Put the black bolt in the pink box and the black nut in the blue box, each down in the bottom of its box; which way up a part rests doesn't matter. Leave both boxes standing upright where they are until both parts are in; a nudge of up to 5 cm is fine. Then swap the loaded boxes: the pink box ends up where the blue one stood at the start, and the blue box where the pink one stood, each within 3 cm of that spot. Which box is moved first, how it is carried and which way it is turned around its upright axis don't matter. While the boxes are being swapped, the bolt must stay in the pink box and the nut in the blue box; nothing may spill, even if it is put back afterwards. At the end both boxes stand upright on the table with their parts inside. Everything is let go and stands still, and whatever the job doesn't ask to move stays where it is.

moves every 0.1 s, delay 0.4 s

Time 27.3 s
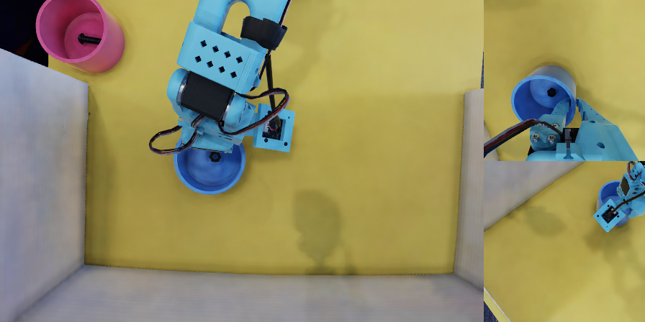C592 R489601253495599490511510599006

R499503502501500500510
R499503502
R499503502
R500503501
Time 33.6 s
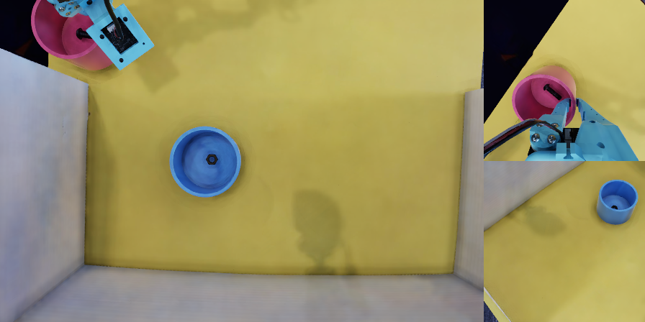C592 R455597287490599499580509560006

R498496500
R499498500
hold
hold
hold
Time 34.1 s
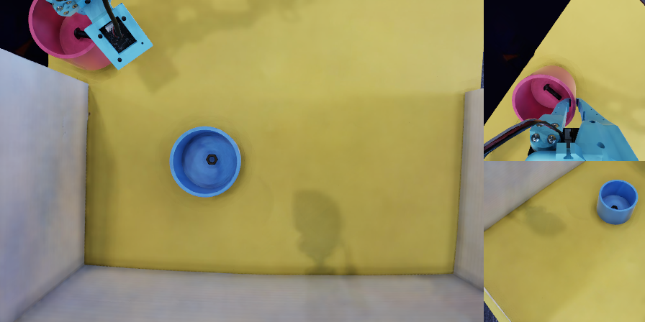C592 R455596287489599498580510560006

R510501498500497500495
R520502496500493500495
R529504494500489499495
R533503491500488500495
R527502493500490500495
R527503494500488499495
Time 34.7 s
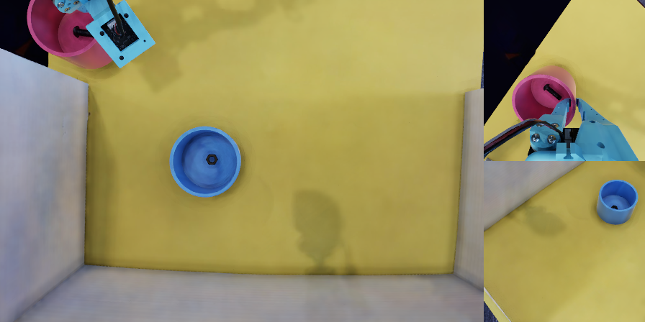C592 R459595287489599498578510562006

R532504493501485499495
R523504495501489499495
R520502495500488499495
R526502494500484499495
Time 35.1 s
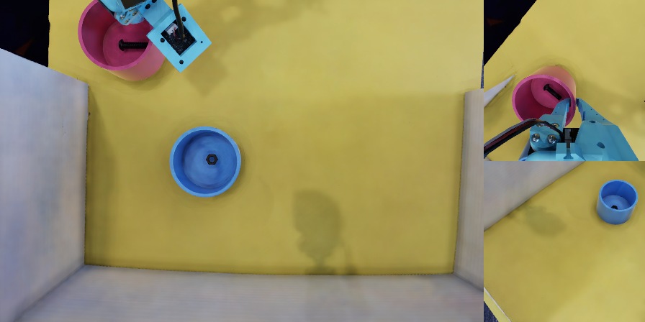C592 R471595284489599496568511573006

R528503493501482499495
R527504494501482499495
R525503494501482499495
R524503495501483499495
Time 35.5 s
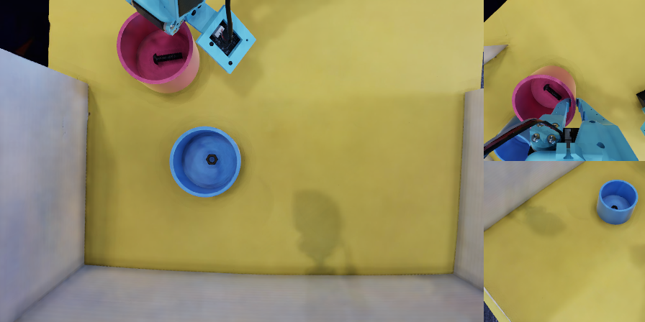C592 R481595280489599492552512585006

R522503495501483499495
R521503496501483499495
R521503496501482499495
R521503495501482499495
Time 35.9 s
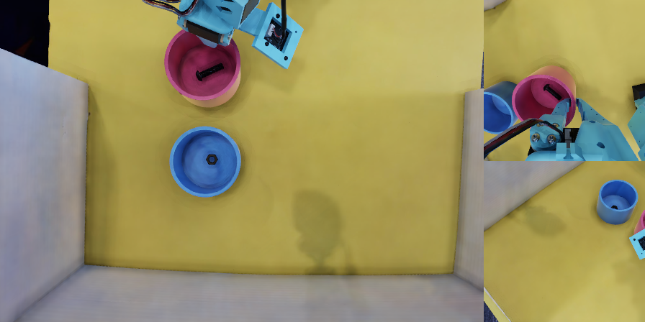C592 R490596278491599490532512594006

R520502493501482499495
R519502492501483499495
R520503493501484499495
R520502493500485499495
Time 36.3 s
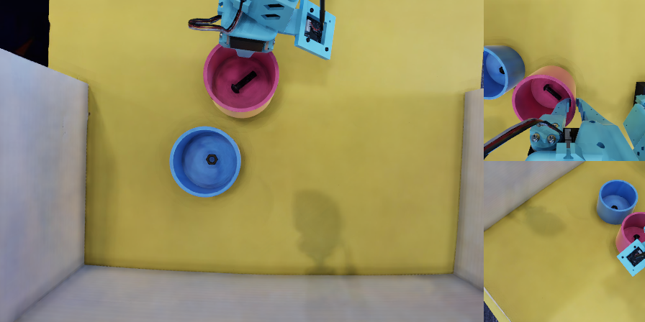C592 R500596274495599487504513599006

R521501491499484499495
R522501491500483499495
R523501489500484499495
R524502489500484499495
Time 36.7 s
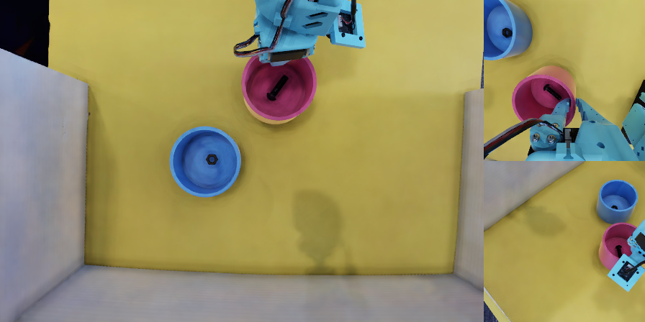C592 R507597273499599488483511598006

R526502488500484499495
R528502487501484499495
R528503487500486499495
R524503488500489499495
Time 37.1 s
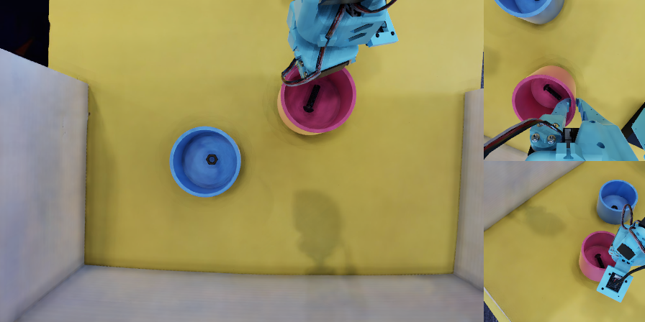C592 R518597269503599488457512589006

R520503491501492500495
R514503494500495500495
R510505495500496500495
R510506495500497500495
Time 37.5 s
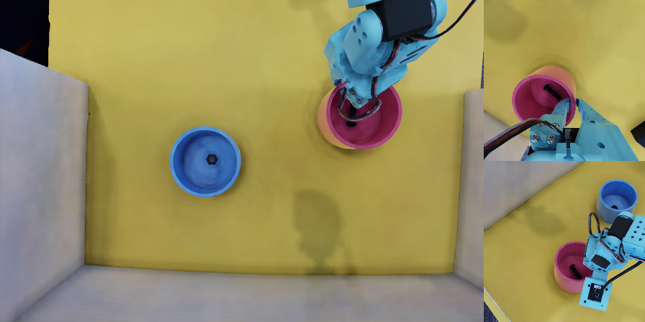C592 R528597264506599489441512580006

R509505496500497500495
R508505496
R507505496500498500495
R505506498
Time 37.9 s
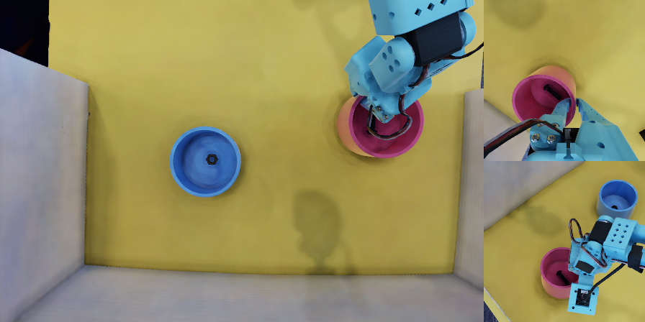C592 R534599262507599491434512574006

R503508500
R501508501501500500495
R501506502502500501514
R500504502502500501513
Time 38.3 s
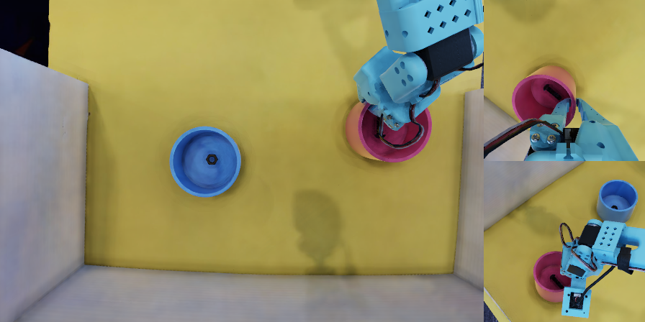C592 R536600260507599491432511572006

R500504502501500501510
R500504502
R500504502
R500503501
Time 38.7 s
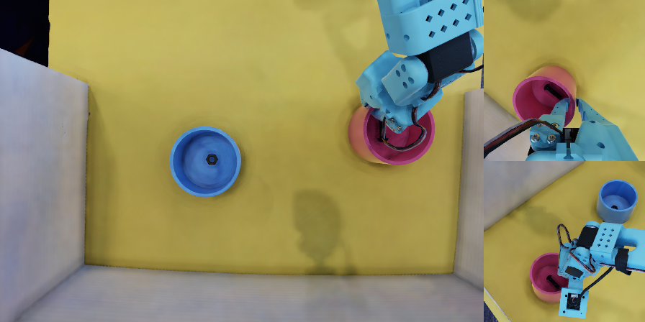C592 R537601260508599490432513572012

hold
hold
hold
hold
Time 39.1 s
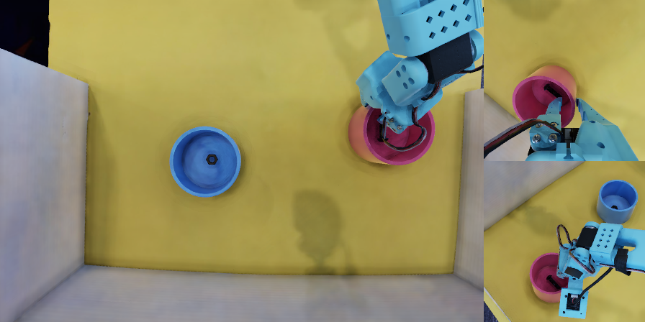C592 R537601260508599490431513572018

hold
R498490502
R496481503500501500500
R489475500499505500500
R484472496498509500500
R476481495499514500500
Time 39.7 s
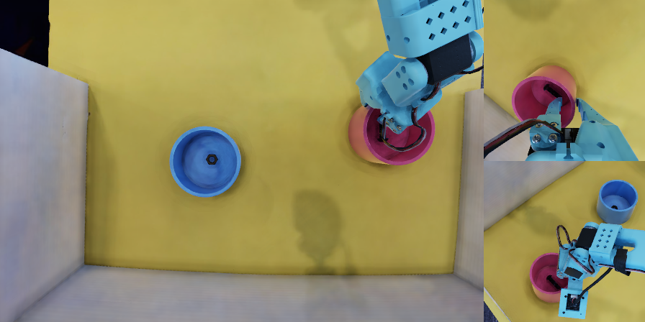C592 R536601260507599491431511572018

R470491495499516500500
R468497496500517501500
R469500497500517501500
R469502498501517501500
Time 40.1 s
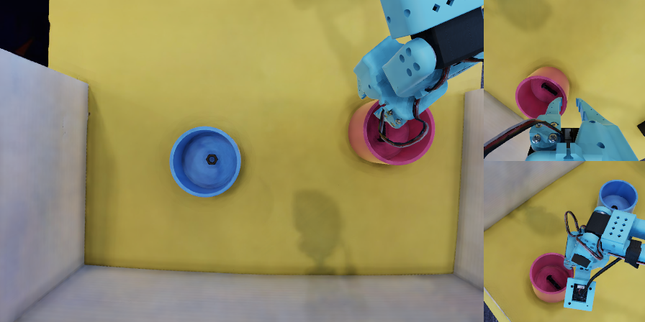C592 R532593260506599491437511577018

R468501497500518501500
R468501498500517501500
R468501498500517501500
R467501497500517501500
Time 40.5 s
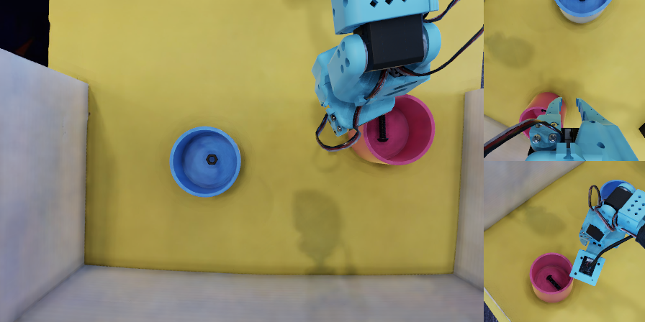C592 R518592257502599488461512591018

R468501496500516501500
R480499496499510501500
R483499497499508501500
R480500497500509501500
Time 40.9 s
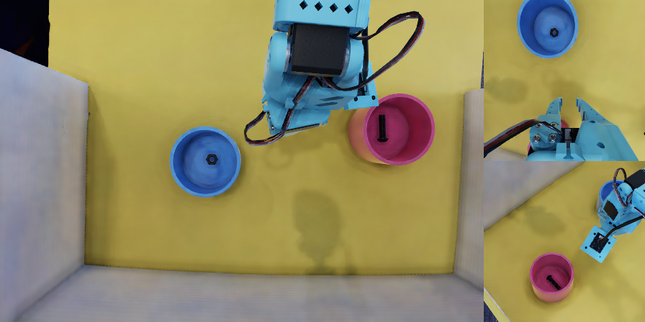C592 R505593257498599490485510598018

R480500497500509501500
R484499498500507500500
R489499499500505500500
R491499500499504500500
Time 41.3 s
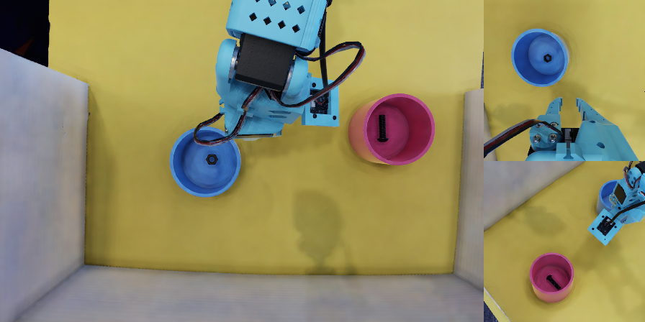C592 R497593255496599490499510599018

R491499500500504500500
R491499499500504500500
R491499500500504500500
R491499501500504500500
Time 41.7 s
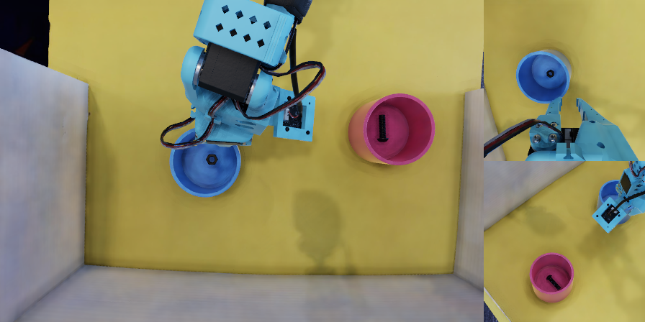C592 R493593254495599489506511599018

R491499501500504500500
R495499501
R497499501
R498499501
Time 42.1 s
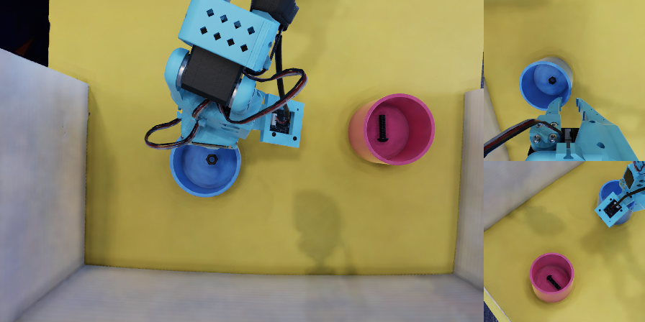C592 R489593253494599489510512599018

R498499502
R499499502
R499499502
hold
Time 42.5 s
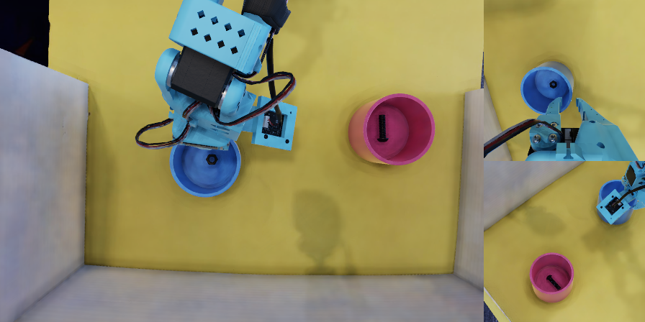C592 R488593253494599489512512599018

hold
hold
hold
R501508499500499500500
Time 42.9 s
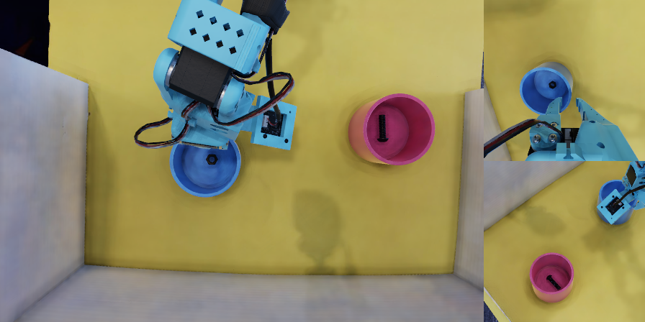C592 R488593254494599489513511599018

R503517498
R503521498500498500500
R503521498
R503515497
R503511498501498499500
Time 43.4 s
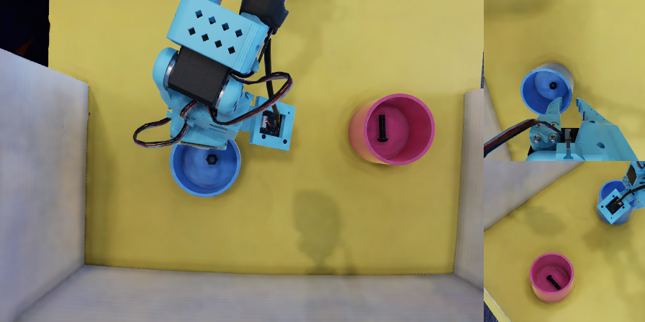C592 R487594253494599488513512598018

R503506499501498500482
R502503500500499500482
R502503500500499500492
R502502500500499500495
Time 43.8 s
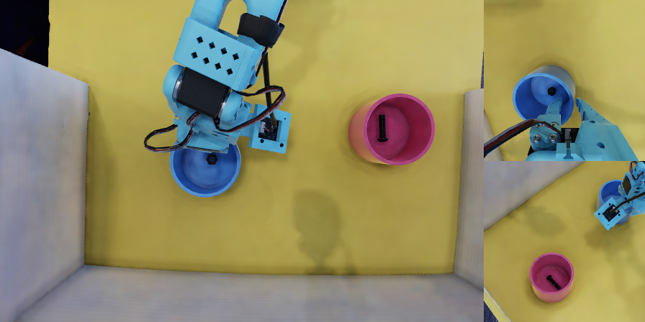C592 R488601252494599488512512599018

R502502500500499500495
R502502500500499500495
R501494499
R500487499
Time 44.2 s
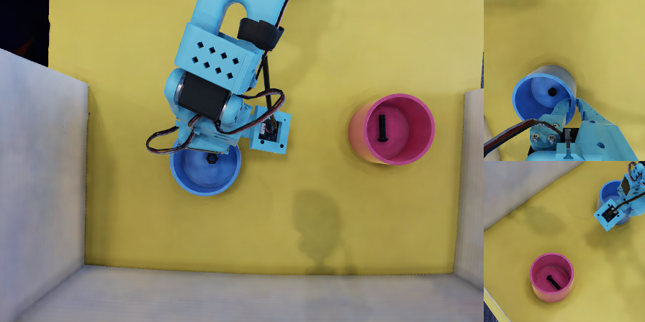C592 R488602252494599489512512599006

R499483500
R498480498498501501495
R498485498497501502495
R498492498497500501495
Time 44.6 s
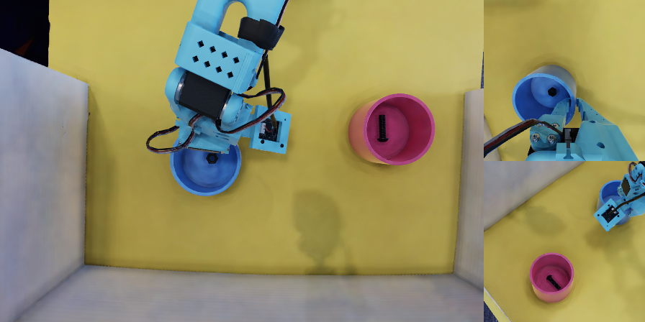C592 R488601253495599490512511599006

R498496498
R498496498
R498496499
R498496499
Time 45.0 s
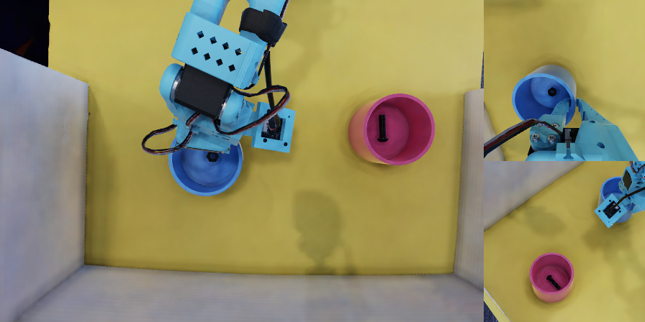C592 R488597253495599491512510599006

R499496499
R499497499
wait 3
R500501509500501500495
R500502519500502500495
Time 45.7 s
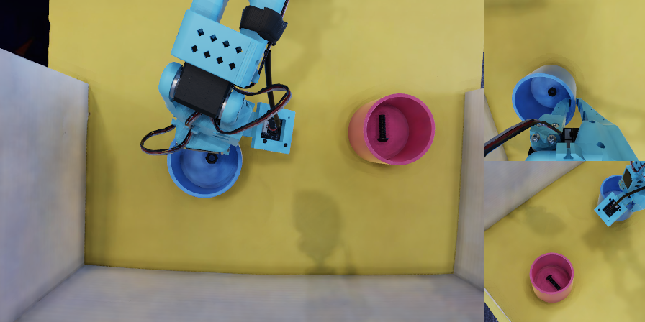C592 R488596252495599490512511599006

R499504530501506500495
R498504535500509500495
R498503525500507500495
R496503524500508500495
R493503530500512500495
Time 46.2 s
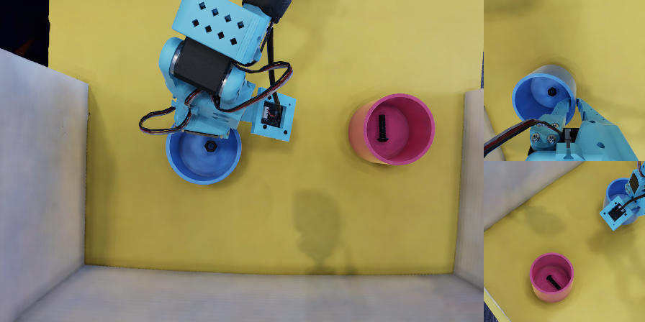C592 R488596259494599490517511598006

R492504531502515499495
R492503527502515499495
R489503523501516500495
R486503520500516500495
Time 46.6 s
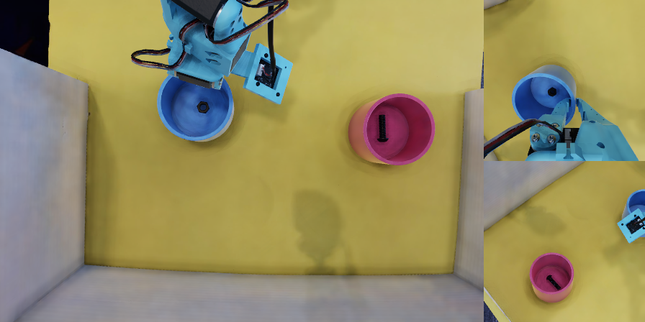C592 R486596269492599490530512595006

R482503517501516500495
R479503515501516500495
R473503512500516499495
R467502509500516500495
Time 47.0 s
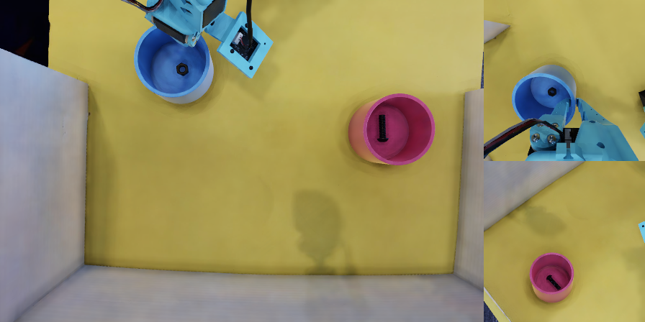C592 R480597281489599493554512583006

R478502505500510500495
R481503504500507499495
R478504503500507499495
R480504503500506499495
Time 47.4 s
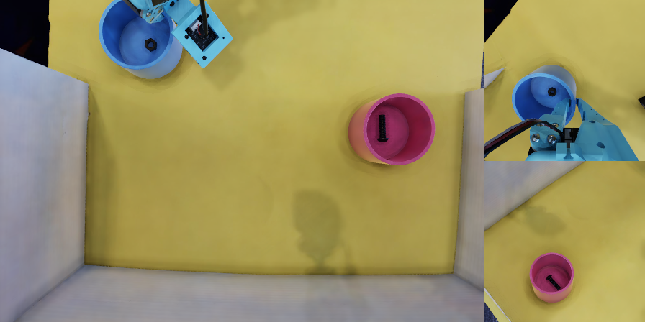C592 R469597286488599496572511569006

R487504503501504499495
R490505502500503499495
R490505502500503500495
R491505501
